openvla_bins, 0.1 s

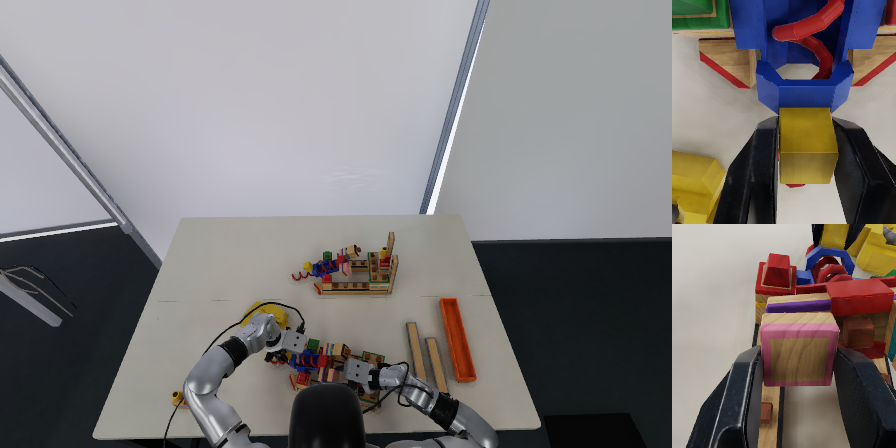R 1 398 851, -86 17 48, 17 -80 58, 31. L -138 373 930, 26 69 67, -26 72 -64, 23. Camera 1015, 0 -67 -74

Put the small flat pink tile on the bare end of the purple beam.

127 128 129 128 128 128 58 128 128 128 128 128 128 40
